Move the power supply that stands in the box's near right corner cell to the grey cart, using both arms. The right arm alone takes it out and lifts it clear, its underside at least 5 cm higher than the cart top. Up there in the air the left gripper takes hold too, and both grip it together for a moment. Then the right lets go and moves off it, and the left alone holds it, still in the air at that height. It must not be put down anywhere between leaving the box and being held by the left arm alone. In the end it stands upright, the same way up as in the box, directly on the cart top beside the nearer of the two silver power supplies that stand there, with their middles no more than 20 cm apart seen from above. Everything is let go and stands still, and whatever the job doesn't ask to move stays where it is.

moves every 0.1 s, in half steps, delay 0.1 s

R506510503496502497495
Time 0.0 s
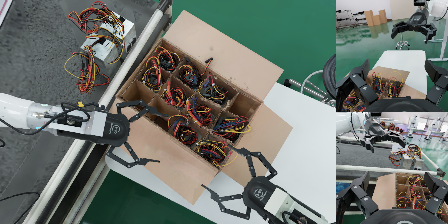C573 R522691283417501555555488583099e589692177 L499688295598509483482508402099e378693265

R511520508491504492495
R525546517481508482481
R538566525474510475484
R551584532467512468469
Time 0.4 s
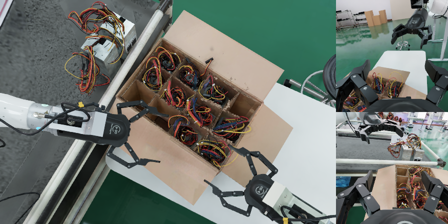C573 R526698285419514558557492582086e590688178 L499688295598509483482508402099e378693265

R555594532462514465477e521432540
R549592531462514463465e515430552
R547588531462514463476
R532582528467510468477
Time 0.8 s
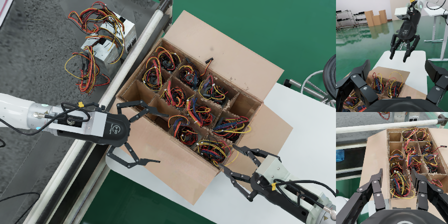C573 R537717290433548557565501576048e593676186 L499688295598509483482508402099e378693265

R520580524474508473488
R509570520481506480493
R501560516486502485500e492482535
R498540510492500490500e496480520
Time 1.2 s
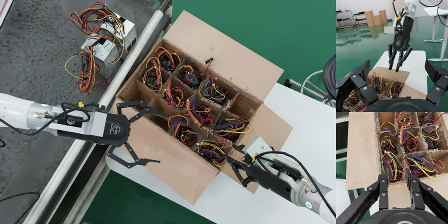C573 R541732295447568550570502572031e592670199 L499688295598509483482508402099e378693265

R497522508495502495500
R497508506
hold
hold
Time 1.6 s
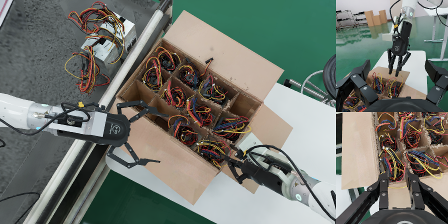C573 R541737296449572548570503571031e591668202 L499688295598509483482508402099e378693265

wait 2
R493518505
R486534508
R481550507
R480550511
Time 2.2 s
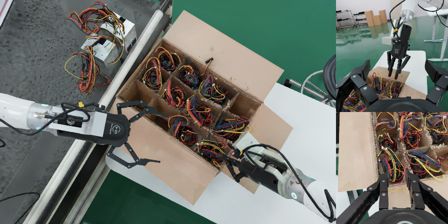C573 R539741297450572548571502571031e590670202 L499688295598509483482508402099e378693265

R482546509
R482542509
R487532506
R489522502
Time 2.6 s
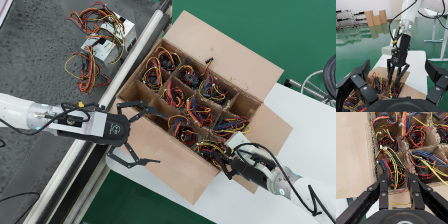C573 R536749300450572548571502571031e589675204 L499688295598509483482508402099e378693265

R496510501500498500470
R496506499500498500470
R496502497500500502481
R499502496500500502490
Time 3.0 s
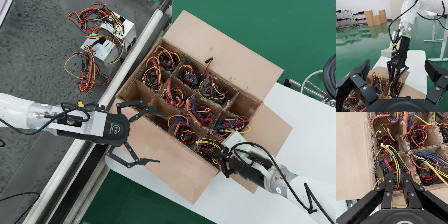C573 R535751300449572548570502571011e588676204 L499688295598509483482508402099e378693265

R498502498500500502490
R498502498500500500490
hold
hold
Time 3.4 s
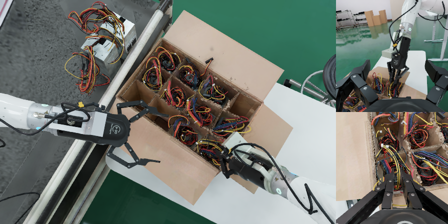C573 R535751300449571548570502571011e589676204 L499688295598509483482508402099e378693265

hold
hold
R500488500
R500476500 L500502500502500502500
R501448504 L500504502503502507500
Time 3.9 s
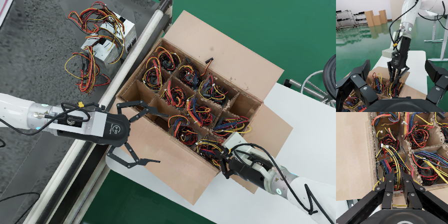C573 R535750300449572548570502571011e589675204 L499688295598510483482508402099e378692266

R503426505 L499506504502504511500
R503400509 L497506506504504513500e500460522
R503384509504502503490 L499506504507506516500e502454525
R500368510508502503490 L496504509507504518500
